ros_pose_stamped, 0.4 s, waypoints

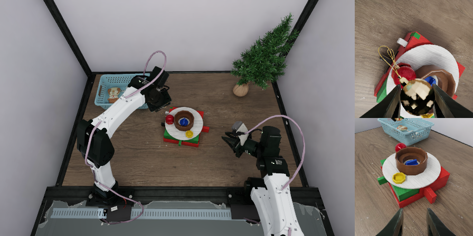R 206 -194 189, 60 70 -38, 76 -65 0, 24. L 369 69 193, 35 -22 -91, 35 -87 35, 30. Camera -168 -8 952, 52 2 -85, 0 -100 -2
right_pose: {position: {x: 0.2064, y: -0.1943, z: 0.1891}, orientation: {x: -0.755, y: -0.346, z: -0.507, w: 0.233}}
right_gripper: {position: 0.0236}
left_pose: {position: {x: 0.3686, y: 0.0693, z: 0.1933}, orientation: {x: 0.956, y: 0.206, z: 0.148, w: 0.149}}
left_gripper: {position: 0.0303}

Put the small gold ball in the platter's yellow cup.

right_pose: {position: {x: 0.2065, y: -0.1944, z: 0.1894}, orientation: {x: -0.755, y: -0.346, z: -0.507, w: 0.233}}
right_gripper: {position: 0.0238}
left_pose: {position: {x: 0.2930, y: -0.0230, z: 0.1689}, orientation: {x: 0.943, y: 0.296, z: 0.088, w: 0.121}}
left_gripper: {position: 0.0272}
